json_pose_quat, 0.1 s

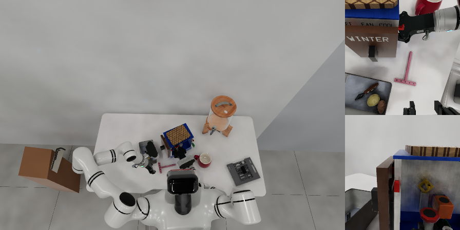R 413 4 71, 85 38 -35, 41 -91 1, 16. L 259 157 143, 3 -26 -97, -91 -40 8, 41. Camera -93 44 1396, 50 -1 -87, -3 -100 0
{"right": {"position": [0.413, 0.004, 0.071], "rotation": [0.115, -0.803, -0.177, -0.558], "gripper": 0.016}, "left": {"position": [0.259, 0.157, 0.143], "rotation": [0.101, 0.833, -0.537, 0.083], "gripper": 0.041}}

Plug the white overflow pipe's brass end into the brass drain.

{"right": {"position": [0.414, 0.004, 0.072], "rotation": [0.114, -0.802, -0.179, -0.559], "gripper": 0.000}, "left": {"position": [0.259, 0.164, 0.140], "rotation": [0.098, 0.808, -0.574, 0.094], "gripper": 0.042}}
